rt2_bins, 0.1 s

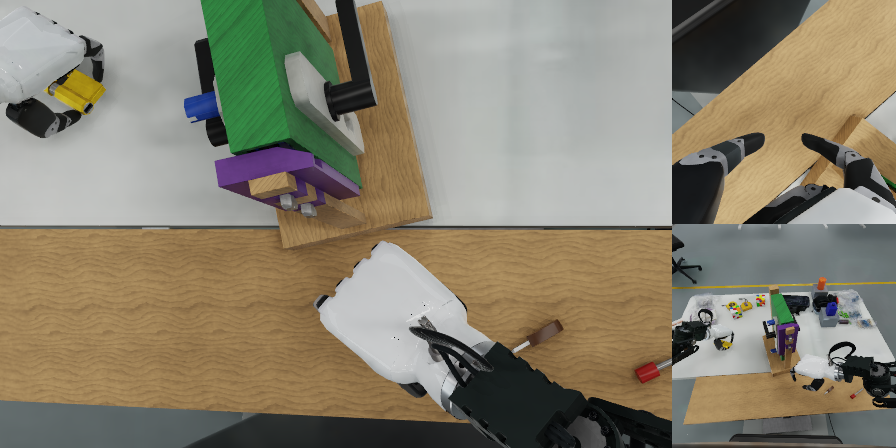R 262 -40 154, -21 27 -94, 57 82 11, 30, tips -3 111 204, -4 161 211, -13 120 143, -34 125 144, -52 130 146. L 474 300 56, -11 -7 -99, 91 -40 -8, 38, tips 11 106 207, 12 164 212, 20 119 144, 41 125 145, 59 131 146. Camera 317 -162 859, 6 22 -97, 12 -97 -21

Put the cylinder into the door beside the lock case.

0 128 128 128 128 128 128 168 128 128 128 128 128 128 128 128 128 128 128 128 128 128 128 121 122 130 122 136 133 255 128 128 128 128 128 128 128 128 128 128 128 128 128 128 128
